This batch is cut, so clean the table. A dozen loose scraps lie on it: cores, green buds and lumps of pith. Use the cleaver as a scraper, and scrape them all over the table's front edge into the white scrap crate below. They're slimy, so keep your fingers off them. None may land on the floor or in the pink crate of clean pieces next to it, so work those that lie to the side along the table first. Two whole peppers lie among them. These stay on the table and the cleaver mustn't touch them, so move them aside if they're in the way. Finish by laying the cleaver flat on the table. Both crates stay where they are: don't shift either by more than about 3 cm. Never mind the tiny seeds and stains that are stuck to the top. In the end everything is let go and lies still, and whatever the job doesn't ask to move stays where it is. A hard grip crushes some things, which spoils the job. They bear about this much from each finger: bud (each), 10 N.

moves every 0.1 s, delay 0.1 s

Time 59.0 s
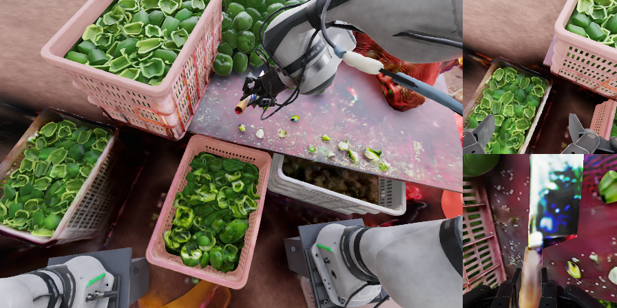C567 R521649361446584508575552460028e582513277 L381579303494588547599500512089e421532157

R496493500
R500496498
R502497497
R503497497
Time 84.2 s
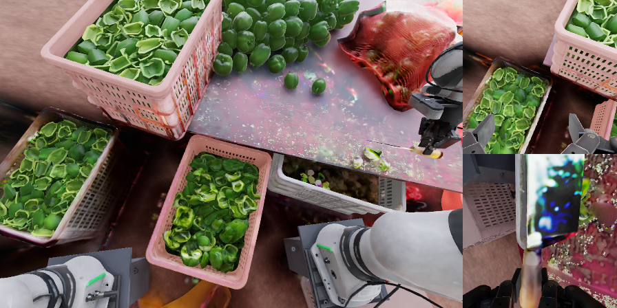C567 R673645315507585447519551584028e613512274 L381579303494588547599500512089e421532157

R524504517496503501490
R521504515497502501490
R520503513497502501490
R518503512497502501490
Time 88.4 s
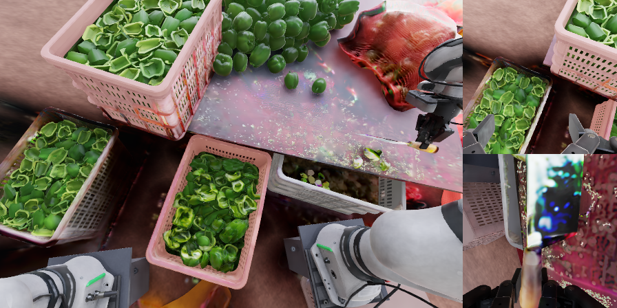C567 R679653323505582444522554581028e618521286 L381579303494588547599500512089e421532157

R503517479499500496490
R501510467499500496490
R502505471499500496490
R500501469500500497490
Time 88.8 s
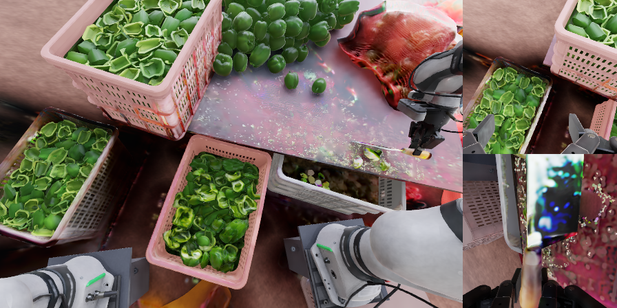C567 R678658318507581442522555580028e618522287 L381579303494588547599500512089e421532157

R497499468501500497490
R497499467501500497490
R497499467501500497490
R498499469501500497490
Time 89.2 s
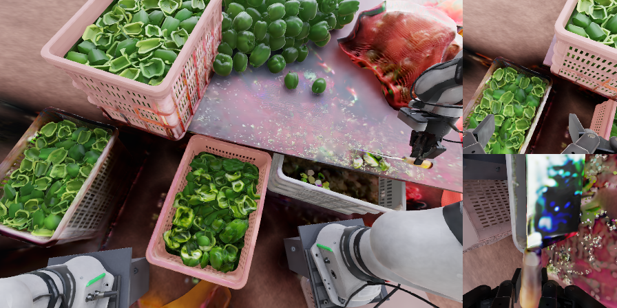C567 R676659309507581442523556580028e617518283 L381579303494588547599500512089e421532157

R498499471501500496490
R499499472501500496490
R499499473501500497490
R499499473501500497490
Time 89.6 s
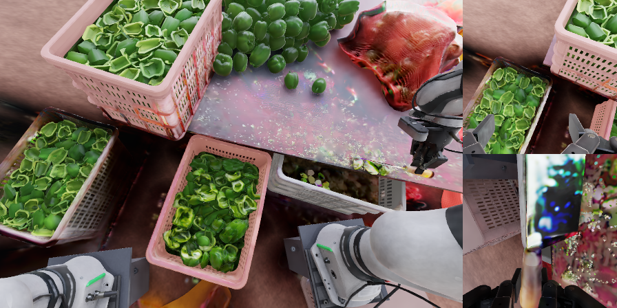C567 R674659301507581442523556580028e616515278 L381579303494588547599500512089e421532157

R500499473501500497490
R500499473501500497490
R500499473501500497490
R500497474501500497490
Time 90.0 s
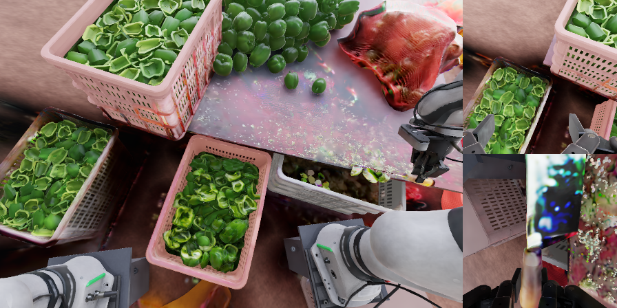C567 R672659293508581441523556580028e615513274 L381579303494588547599500512089e421532157

R501496474501500497490
R503478484502500497490
R505460494503500497490
R509459515508501496490
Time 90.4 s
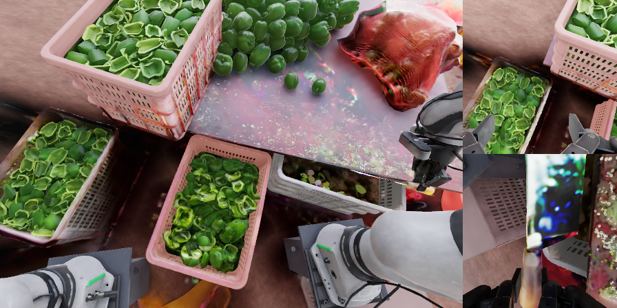C567 R670657286508581441523556580028e614510268 L381579303494588547599500512089e421532157

R511464530511502495490
R510475532511502496490
R509488537512503497490
R509498545513504497490
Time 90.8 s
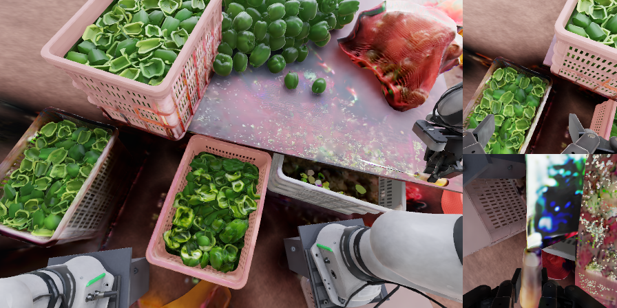C567 R672648293510586450525547585028e611507260 L381579303494588547599500512089e421532157

R510503546512504497490
R511507549512504496490
R513509548512504496490
R513511546511504496490
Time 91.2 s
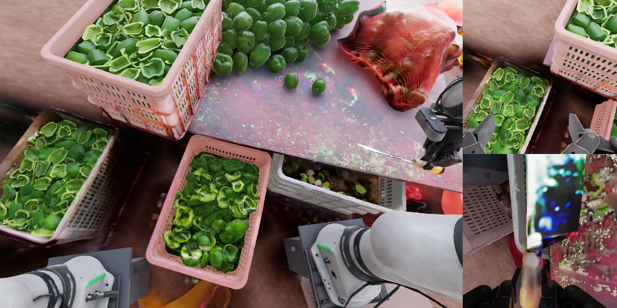C567 R672648304510592462528534590028e610506259 L381579303494588547599500512089e421532157

R513510538508504497490
R513511533506504497490
R512511529505503497490
R512511527505503497490
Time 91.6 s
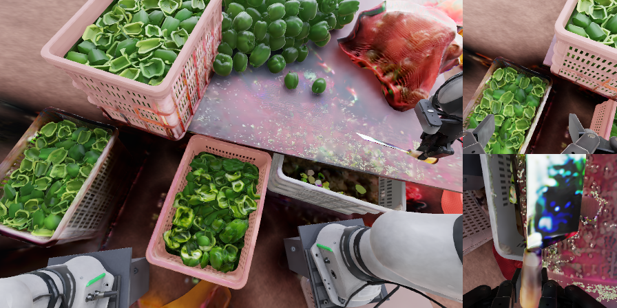C567 R673650313511595470530525592028e611507262 L381579303494588547599500512089e421532157

R511510524504503497490
R510509522503503498490
R510508521503503498490
R510508521503503498490
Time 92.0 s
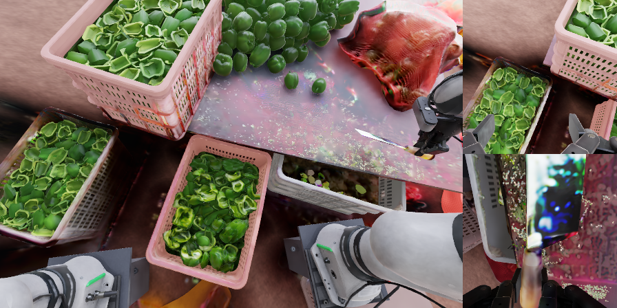C567 R674652317512596474531521593028e612508264 L381579303494588547599500512089e421532157

R510508520503503498490
R510507518502503498490
R510506516502502498490
R509505513501502498490
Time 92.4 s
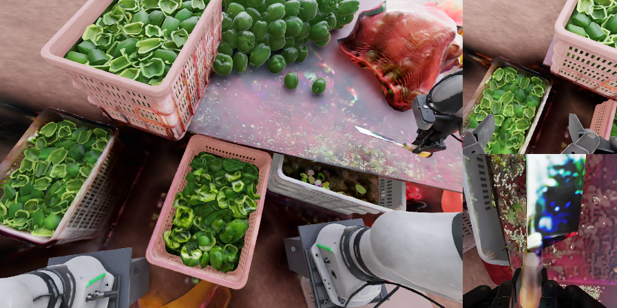C567 R674653320512596476532519593028e612509265 L381579303494588547599500512089e421532157

R509505512
R509505511
R509504511
R508504510
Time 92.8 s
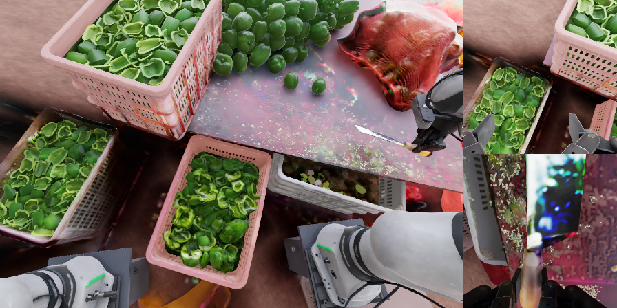C567 R675653321512597477532518593028e612509266 L381579303494588547599500512089e421532157

R505504507
R503503504
hold
hold
